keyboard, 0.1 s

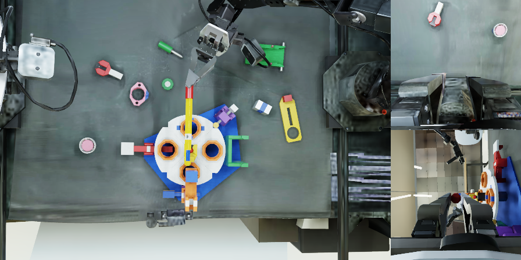R 28 699 120, -42 -3 -91, 3 100 -4, 16. L -287 611 115, 8 100 0, 0 0 -100, 25. Camera 852, 6 100 3, 100 -6 0

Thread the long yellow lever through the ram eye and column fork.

R> s3 x16
